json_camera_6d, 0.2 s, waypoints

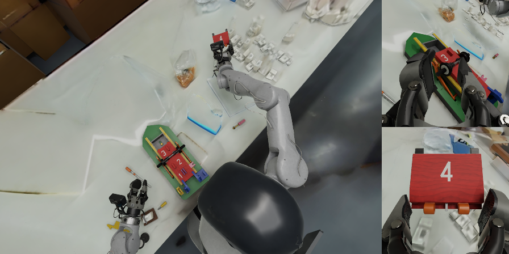R 181 -474 1173, -6 -93 37, 93 -18 -32, 93. L -223 250 927, 17 -90 39, 90 -2 -43, 27. Camera 1186, 0 -30 -95
{"right": {"position": [0.181, -0.474, 1.173], "rotation": [-0.362, -0.328, -0.872, 0.930, -0.184, -0.317], "gripper": 0.093}, "left": {"position": [-0.223, 0.250, 0.927], "rotation": [-0.402, -0.425, -0.811, 0.900, -0.022, -0.435], "gripper": 0.027}}

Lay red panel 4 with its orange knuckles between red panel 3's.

{"right": {"position": [0.065, -0.445, 1.133], "rotation": [-0.421, -0.097, -0.902, 0.843, -0.409, -0.350], "gripper": 0.052}, "left": {"position": [-0.223, 0.248, 0.928], "rotation": [-0.407, -0.425, -0.809, 0.898, -0.024, -0.439], "gripper": 0.029}}
